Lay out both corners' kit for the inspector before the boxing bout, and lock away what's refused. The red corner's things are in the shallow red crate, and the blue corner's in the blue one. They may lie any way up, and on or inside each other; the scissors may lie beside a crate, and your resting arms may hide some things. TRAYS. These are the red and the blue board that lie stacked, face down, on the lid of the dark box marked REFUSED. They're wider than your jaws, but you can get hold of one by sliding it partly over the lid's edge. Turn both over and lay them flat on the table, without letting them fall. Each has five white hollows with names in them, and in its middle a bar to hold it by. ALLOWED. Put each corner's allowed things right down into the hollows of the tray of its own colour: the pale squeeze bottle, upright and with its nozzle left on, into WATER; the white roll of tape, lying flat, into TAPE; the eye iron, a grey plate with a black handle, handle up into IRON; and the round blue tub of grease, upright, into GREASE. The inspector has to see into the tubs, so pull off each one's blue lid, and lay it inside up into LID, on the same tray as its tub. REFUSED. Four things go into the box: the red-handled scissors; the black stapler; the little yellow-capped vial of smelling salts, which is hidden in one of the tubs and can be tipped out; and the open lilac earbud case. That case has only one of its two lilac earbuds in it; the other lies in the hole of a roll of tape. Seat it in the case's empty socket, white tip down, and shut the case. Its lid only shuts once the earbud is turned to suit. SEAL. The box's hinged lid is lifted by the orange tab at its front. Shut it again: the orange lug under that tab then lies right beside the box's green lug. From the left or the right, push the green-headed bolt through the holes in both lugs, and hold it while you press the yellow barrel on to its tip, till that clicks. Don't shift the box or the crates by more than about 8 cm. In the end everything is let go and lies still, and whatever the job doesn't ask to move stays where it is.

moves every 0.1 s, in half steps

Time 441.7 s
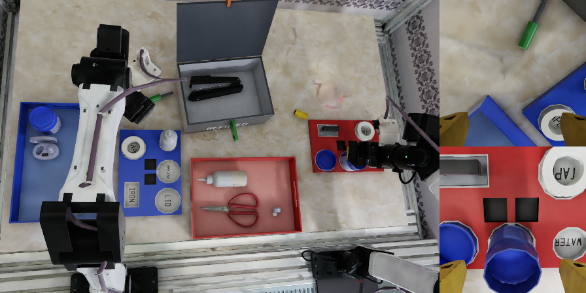C573 R636700295501596526600498503071 L478690321509597521577507437069

R500522490 L440472451494478500500
R501530484 L428474445492476500500
R500518490 L444472453494480500500
R502514496 L442474451494480500500
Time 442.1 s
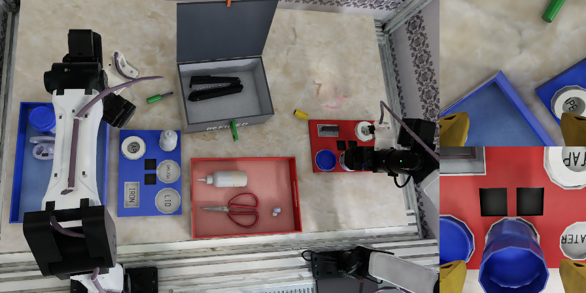C573 R636704292501597525600498503071 L467690317506598520584505445069

R502512498 L442476449492480500500
R502520492 L431478443490476498500
R502514492 L446476452492480500500
R502506498 L446478450492480500500
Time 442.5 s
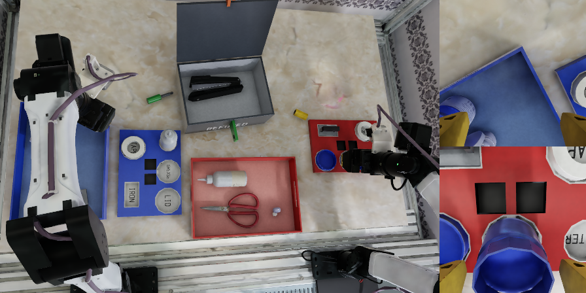C573 R636707291501597525600498502071 L456691313504598517589504455069

L446480448490478500500
L437482443490474500500
L450480450492478498500
R500502498 L450484448490476498500
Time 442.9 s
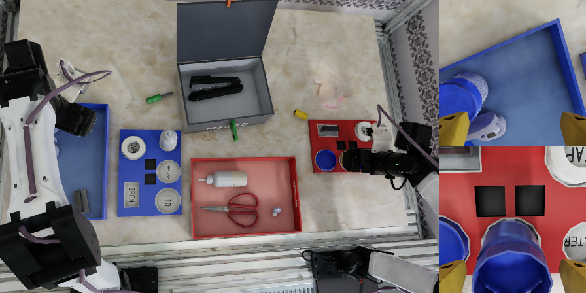C573 R636707292501597526600498503071 L446692309503599515594502466069

R500508498 L448488448488474497500
R500510498 L444492445486472497500
R500514498 L442498447484468497500
R500516500 L452502452484468499500
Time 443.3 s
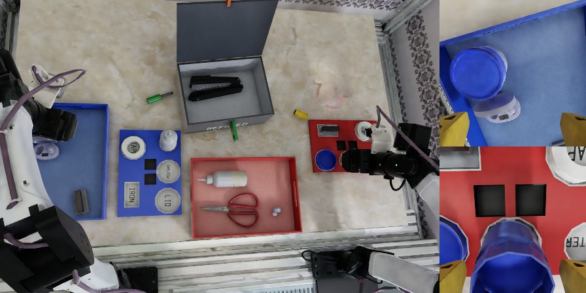C573 R636708292501596526600498503071 L436692304501599513598502479069

R500518500 L466506460482472497500
R500516500 L473508467484476497500
R500516500 L479508471484476497500
R500518498 L483502475486476497500
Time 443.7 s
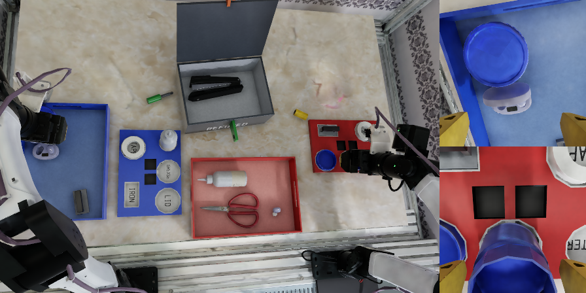C573 R636709292501596528600498503071 L431696300500600509599501490069

R500518498 L487500479486476497500
R500520498 L489498479488478497500
R500520498 L489498479488478497500
R500520496494498502500 L493494480490484498500
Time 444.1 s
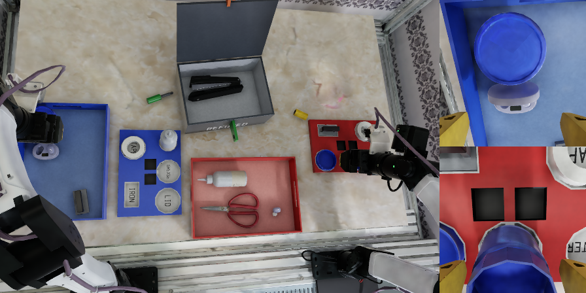C573 R636709292501596529600498503071 L428697300500600506600500499069

R498518494492498502500 L497496482488482497500
R498518494492500502500 L499498484488482497500
R498518494492500502500 L501496484488486497500
R498518494492500502500 L503492484490490500500
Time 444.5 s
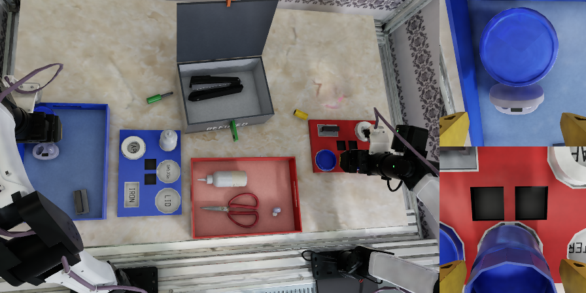C573 R636710292501596528600498503071 L427699299500600505600500505069

R498514496494500500500 L503488484492492500500
R498506498 L503486486492494500500
L505486486492496498500
L505486486492496498500
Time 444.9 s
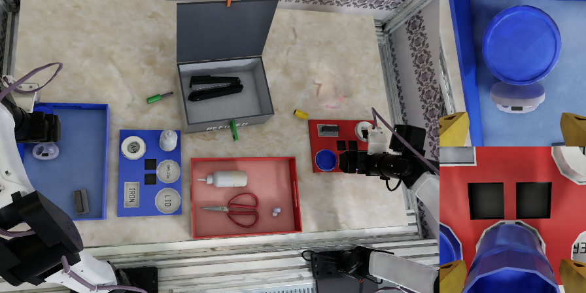C573 R636711292501597526600498503071 L427698299500600504600500507069

L505490488492496498500
L505496488494498498500
L504500490
L502502494
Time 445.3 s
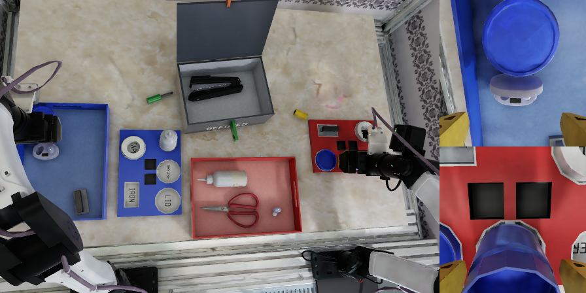C573 R636711292501597526600498503071 L428697298501600501600499508069

hold
hold
hold
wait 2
R502500500500500500460 L502516504
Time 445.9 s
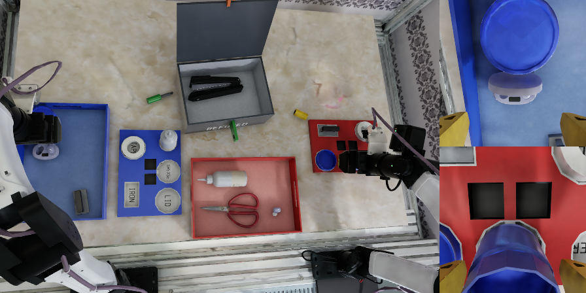C573 R636711292501597526600498503063 L428697297501600501600499508069

R502500500500500500460 L504530506498502500500
R502500498500500500460 L504540506
R500500494500500500460 L502548506
R500502492500500500460 L500536506
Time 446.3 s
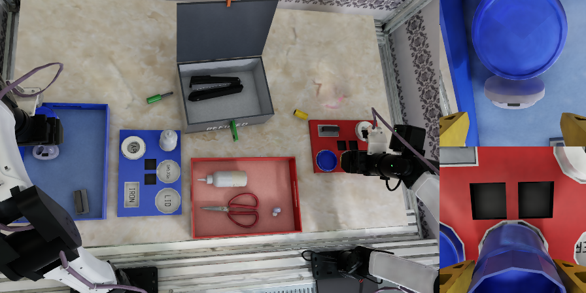C573 R636712292501597526600498503056 L428701296502600498600498508069

R500502490 L500524510
R498502490496500500490 L497514512506502504500
R496504490492498500490 L500512510504502504500
R496506490488498499490 L500520506
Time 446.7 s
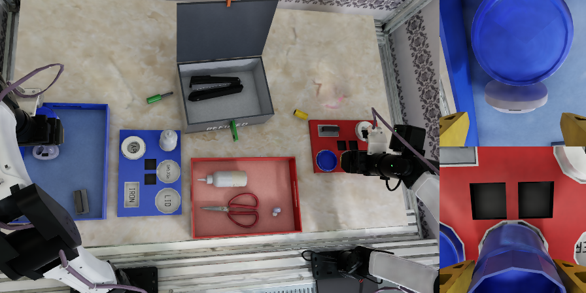C573 R636712292501597526600498503056 L428702297502600498600499508069

R498508490484500499490 L502526506
R498508494484500499490 L502530506
R498510492484500499490 L502526510
R498512490484500499490 L502526510
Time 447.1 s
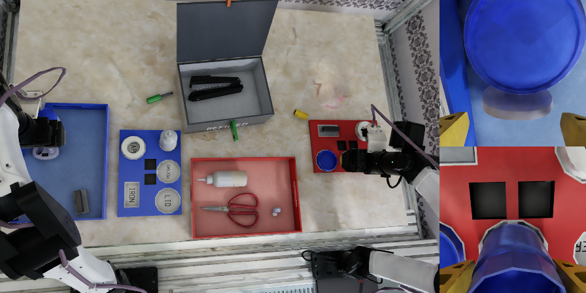C573 R636711292501598522600499503056 L428705297501600498600499508069

R498512490486500499490 L502522510
R498514490486500499490 L502522508
R498514490486500499490 L502524508
R498516490486500499490 L504522506
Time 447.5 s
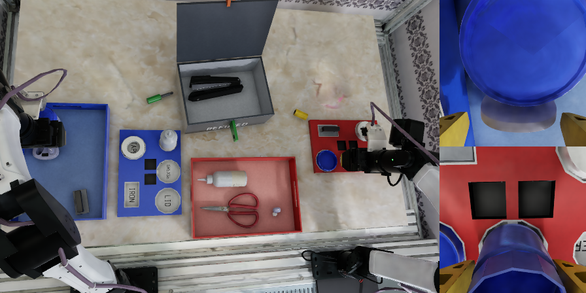C573 R636711292500598519600499504056 L427708297501600499600499508069

R498514492488500499490 L504518506
R498512492488500499490 L504514508
R498512492490500500490 L504510508
R498512492490500500490 L504510506
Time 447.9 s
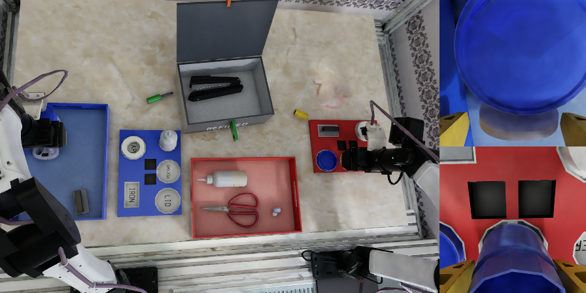C573 R636711292500598517600499504056 L428709297501600499600499508069

R498512492492500500490 L504508504
R498512492492500500490 L502506502
R498512492492500500490
R498512492492500500490
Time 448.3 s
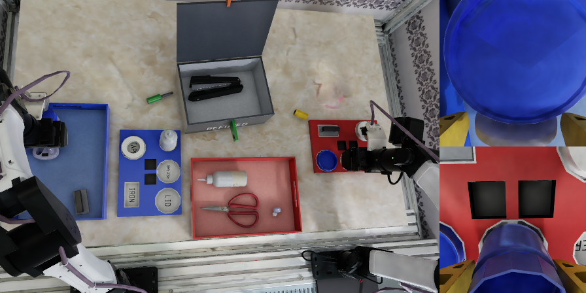C573 R636711292500599517600499504056 L428710298500600500600500507069

R498512492492500500490
R498512492492500500490
R498512492492500500490
R498512492492500500490
R498512492492500500490
R498512492492500500490
R498512492492500500490
R498512492492500500490 L500500500500500500460
R498512492492500500490 L500500498500500500460
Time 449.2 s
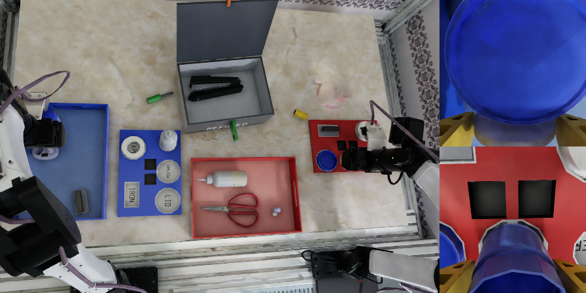C573 R636711292500599517600499504056 L428710298500600500600500507058

R498512492492500500490 L500500500500500500460
R498512492492500500490 L500500500500500500460
R498512492492500500490 L500500500500500500460
R498512492492500500490
R498512492492500500490
R498512492492500500490 L500482500
R498512492492500500490 L500464500
R498512492492500500490 L500436498
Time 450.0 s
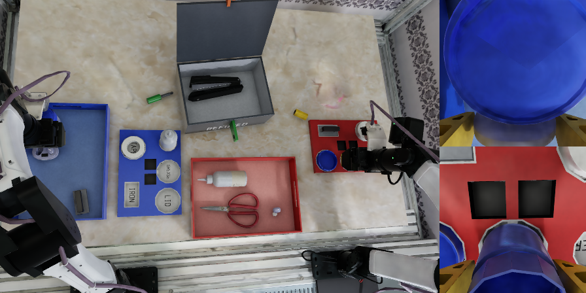C573 R636711292500599517600499504056 L428709298500600499600500507058

R498512492492500500490 L500406498
R498512492492500500490 L530412491
R498512492492500500490 L561428479
R498512492492500500490 L584466466500500498490
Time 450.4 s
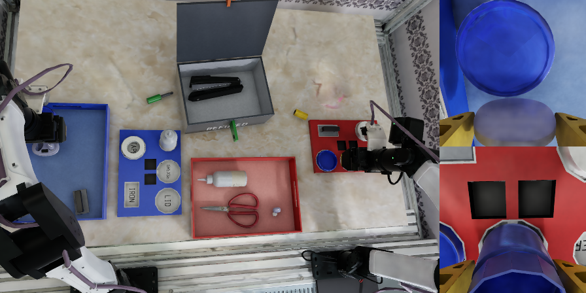C573 R636711292500599517600499504056 L432703298500600499600500506058

R498512492492500500490 L588490462
R498512492492500500490 L565500471506496500490
R498512492492500500490 L530510497512494503490
R498512492492500500490 L507514516516494505490
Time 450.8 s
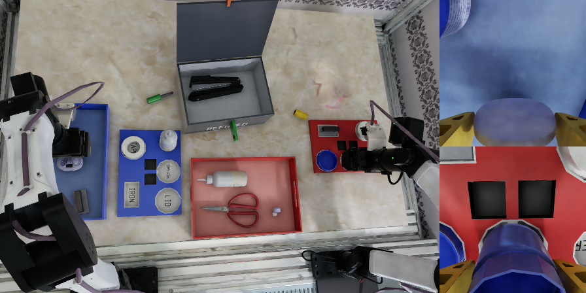C573 R636711292500599517600499504056 L443708291502600493600498506058

R498512492492500500490 L495510522518496505490
R498512492492500500490 L495508522516498503490
R498512492492500500490 L495496520514498503490
R498512492492500500490 L497492516512498503490
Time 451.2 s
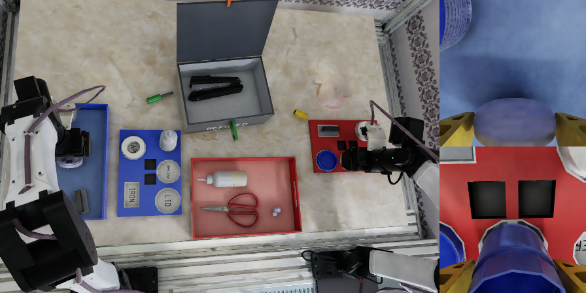C573 R636711292500599517600499504056 L443711293501600497600499507058

R498512492492500500490 L499488512510498500490
R498512492492500500490 L500486510508500500490
R498512492492500500490 L500484510508500500515
R498512492492500500490 L500484508508500500515
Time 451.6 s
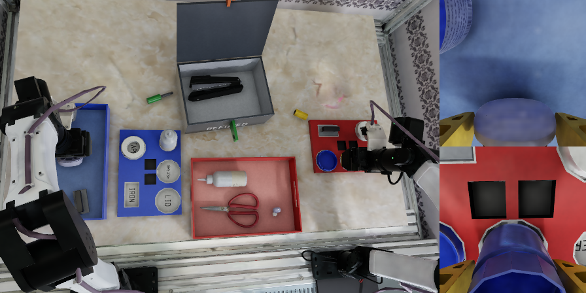C573 R636711292500599517600499504056 L443711293501600498600500507065

R498512492492500500490 L500484508508500500514
R498512492492500500490 L500484506506500500500
R498512492492500500490 L500486506
R498512492492500500490 L500488504
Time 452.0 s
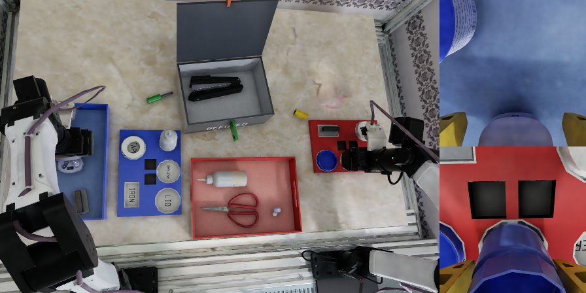C573 R636711292500599517600499504056 L443711293500600499600500507072

R498512492492500500490 L500474502
R498512492492500500490 L500456502
R498512492492500500490 L500428500
R498512492492500500490 L502404498
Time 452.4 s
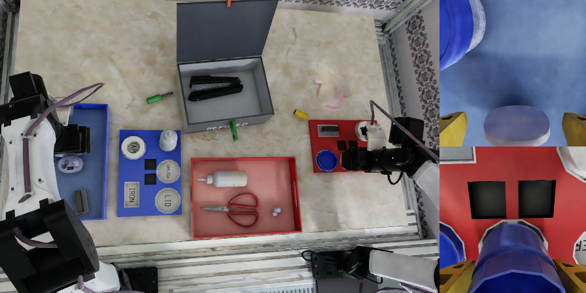C573 R636711292500599517600499504056 L442704295499600503600501507072

R498512492492500500490 L504412492
R498512492492500500490 L507432482492500496500
R498512492492500500490 L509464476488500495500
R498512492492500500490 L509484476488500495500
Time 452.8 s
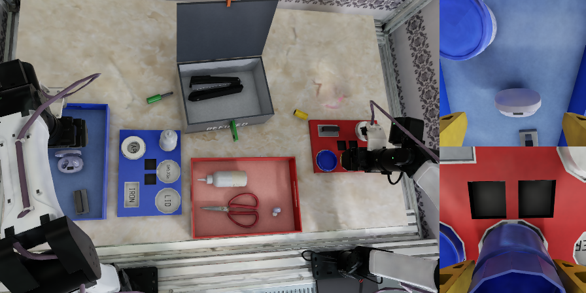C573 R636711292500599517600499504056 L442695296498600504600502508072

R498512492492500500490 L507490482490500496500
R498512492492500500490 L505492488494500496500
R498512492492500500490 L502492490494500498500
R498512492492500500490 L502490492
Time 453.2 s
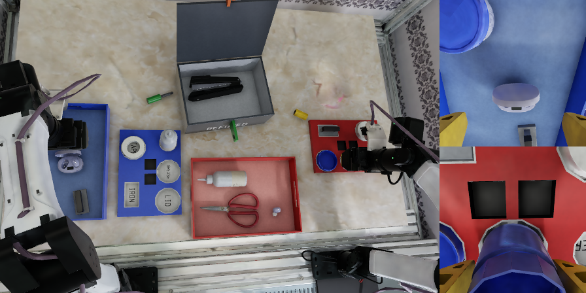C573 R636711292500599517600499504056 L442695294499600502600501508072

R498512492492500500490 L502492494
R498512492492500500490 L500496496
R498512492492500500490 L500500496
R498512492492500500490
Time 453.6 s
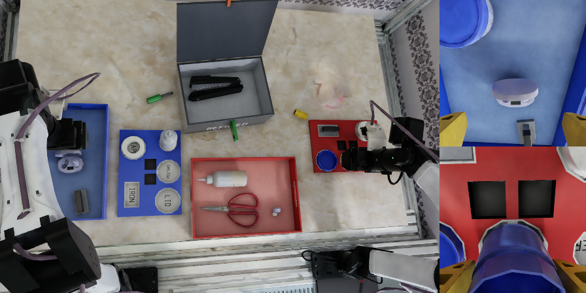C573 R636711292500599517600499504056 L443693294500600501600500508072

R498512492492500500490
R498512492492500500490
R498512492492500500490 L500504502
R498512492492500500490 L500504502
R498512492492500500490 L500504502
R498512492492500500490 L498504502
R498512492492500500490 L498504502
R500508492500500498490 L500504502
R502504492508502496490 L500504502
R502500492514502497490 L500504502
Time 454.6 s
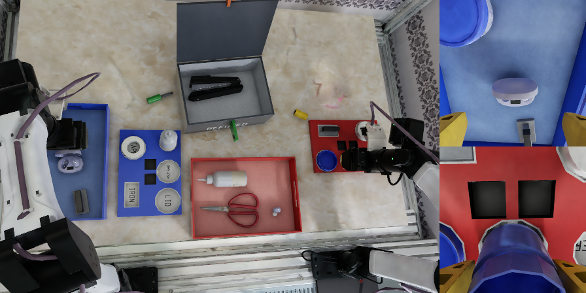C573 R636711292501598519600499504056 L443693294500600500600500508072

R502496494520502495490
R502496492514502497490
R503496488508502498490
R503496486
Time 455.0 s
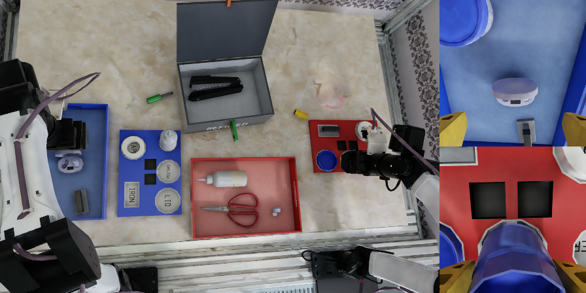C573 R636711291502596526600497503056 L443693294500600500600500508072

R503498480
R501498482
R501498482
R499500484496500500490
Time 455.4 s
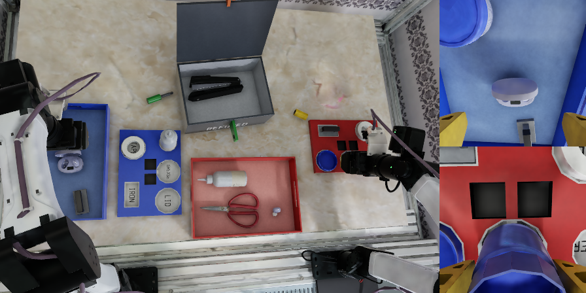C573 R636711291502596527600497503056 L443694294500600500600500508072

R497502482494500500490
R497506482492500500490
R499508482490500500490
R501508484484500499490
R501510486478500499490
R501512488474500499490
R501514486472500497490
R499512484478500497490
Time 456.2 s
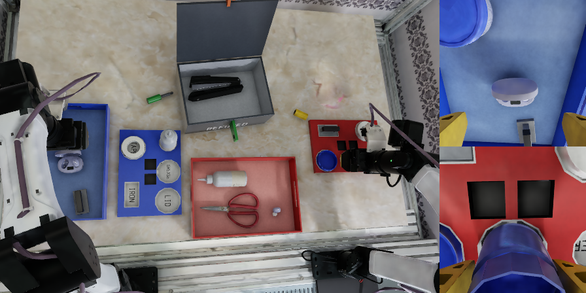C573 R636711292502598519600497504056 L443694294500600500600500508072

R499510486482500497490
R499512486486500497490
R500510490490500498490
R500510490490500500490
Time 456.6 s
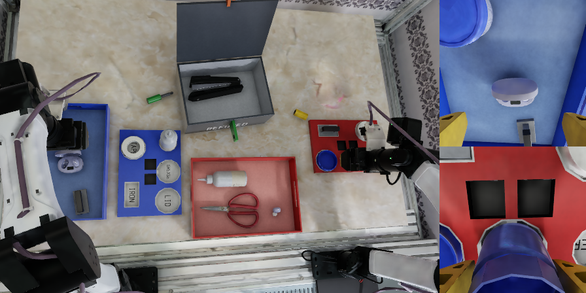C573 R636711292503599517600497503056 L443694294500600500600500508072

R500510490492500500490
R500510490492500500490
R500510490492500500490
R500510490492500500490
R500510490492500500490
R500510490492500500490
R500510490492500500490
R500510490492500500490
R500510490492500500490
R500510490492500500490
R500506492492494498490
R498500494490488498490
R500500492488478497490
R502502492488466497490
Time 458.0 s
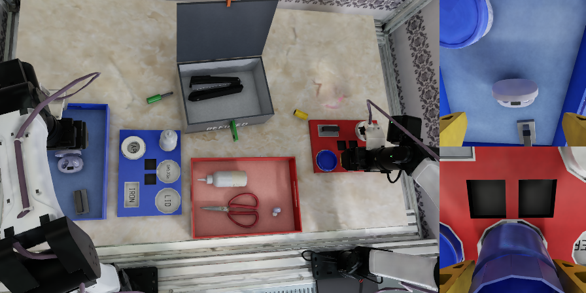C573 R636711292502599515600497507056 L443694294500600500600500508072

R502502492488458497490
R502504492488454497490
R498504492490464498490
R498504490492474500490
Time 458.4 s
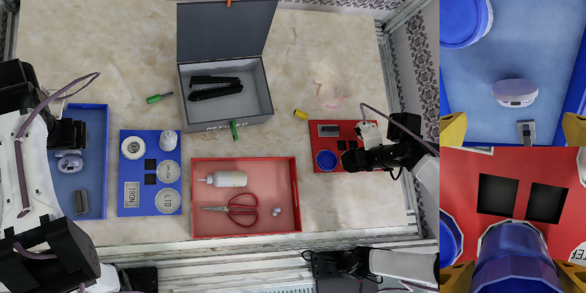C573 R636711292502599512597495522056 L443694294500600500600500508072

R498506492492484500490
R500510492492490502490
R498512492492490502490
R498514492492490502490
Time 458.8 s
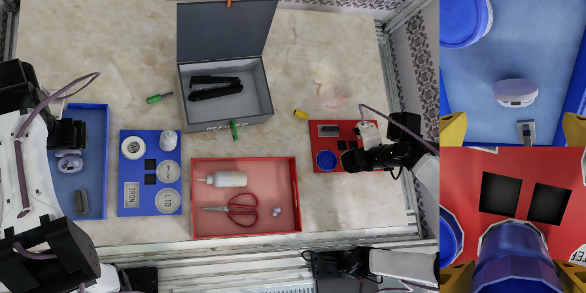C573 R636711292502599512597495526056 L443694294500600500600500508072

R496516492492490500490
R496518492492492502490
R500516492494492502490
R502516494496494500490
R502516492496494500490
R500516492496492502490
R500516490494494502490
R498516490494492502490
R498516490494492502490
R498516490494494502490
R498516490494494502490
R498516490494494502490
R498516490494494502490
R498516490494494502490
R498516490494494502490
R498516490494494502490
R498516490494494502490
R498506492502492500490
R498496494508492500490
R498496494506492500490
R500496496506492500490
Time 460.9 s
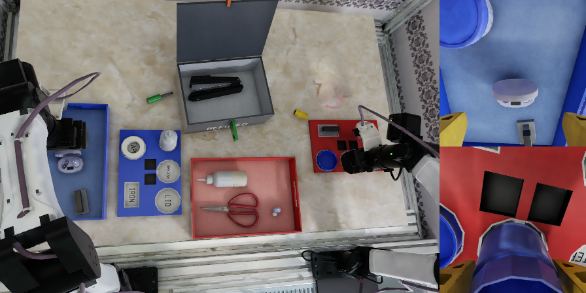C573 R636711292502599513596495527056 L443694294500600500600500508072

R500496492504494500490
R501498488504494500490
R501498484
R501498482
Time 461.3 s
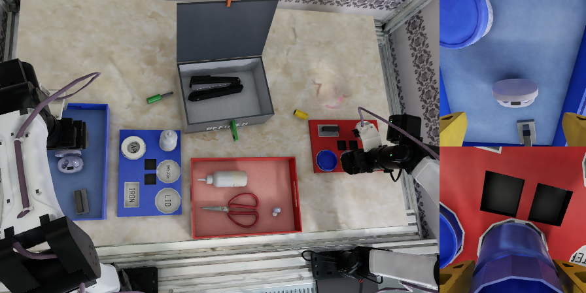C573 R636711292502599515596494528056 L443694294500600500600500508072

R501496484
R501496486
R501496486
R501496486
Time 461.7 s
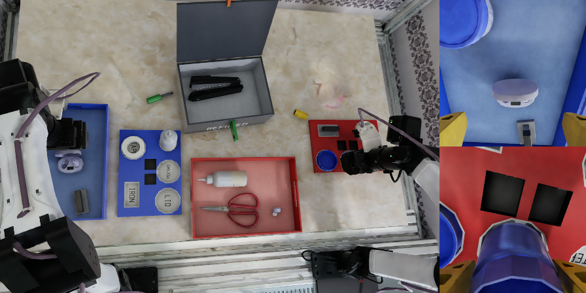C573 R636712292502599515596494528056 L443694294500600500600500508072

R501496486
R501496486
R501496488
R498496492
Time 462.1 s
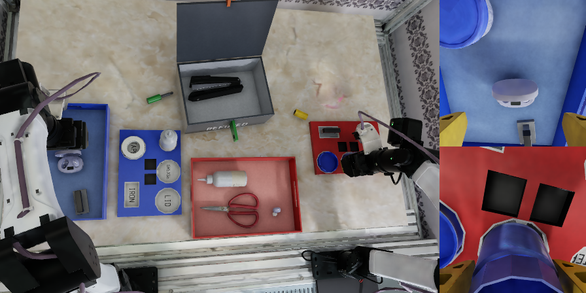C573 R637712290502599516595493530056 L443694294500600500600500508072

R498494496
R498494496
R498494500
R498494502
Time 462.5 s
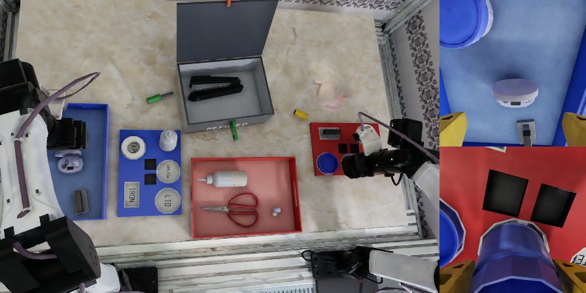C573 R637712289502599514595494530056 L443694294500600500600500508072

R500496506
R500496506
R500496506
R500496506
R500496506
R500498506
R500500502498500502490
R500502498496500502490
R498504496494500500490
R496506496492500500490
R496508496490500500490
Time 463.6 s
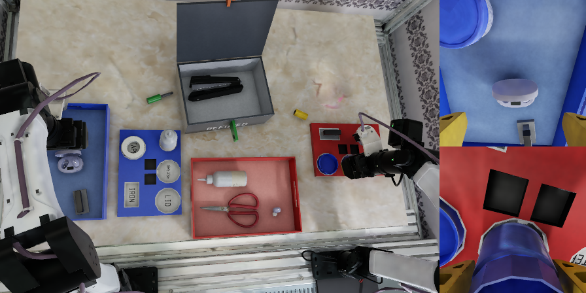C573 R637711288502599513595494530056 L443694294500600500600500508072

R498510496490500500490
R500512496490500500490
R500516496490500500490
R502518494490500500490
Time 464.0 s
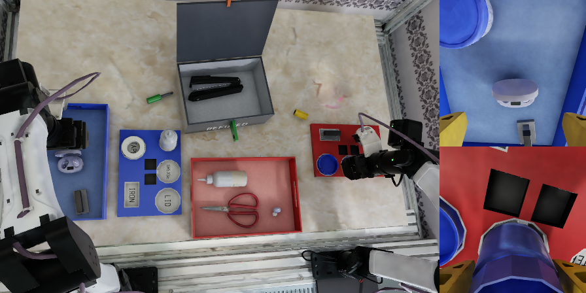C573 R637712288501599512595495530056 L443694294500600500600500508072

R502520492490500500490
R502520492490500500490
R502522490490500500490
R502522490490500500490
R502522490490500500490
R502522490490500500490
R502522490490500500490
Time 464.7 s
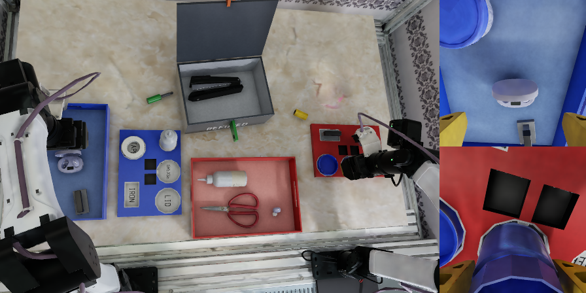C573 R637712288501599512595495530056 L443694294500600500600500508072

R502520490492500500490
R502520490492500500490
R502520490492500500490
R502520490492500500490
R502520490492500500490
R500520490492500500490
R500520490492500500490
R500520490494500500490
R500520490494500500490
R500520490494500500490
R500520490494500500490
R500518492490500500490
R498516494488500499490
R498514496486500499490
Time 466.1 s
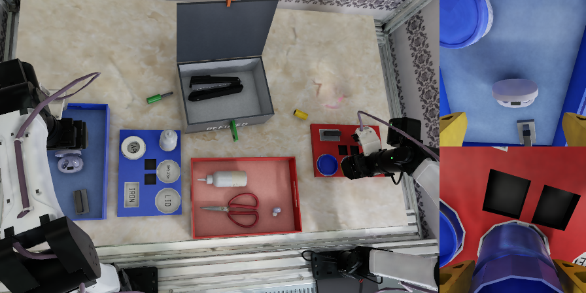C573 R637712288501600509595496530056 L443694294500600500600500508072

R498512496486500499490
R498506498494500498490
R502502498500500498490
R502502498500500498514
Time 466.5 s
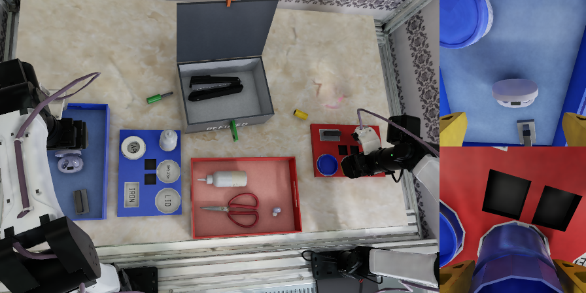C573 R637712288500600507595497530056 L443694294500600500600500508072

R500502498500500498512
R500502498500500498511
hold
hold
hold
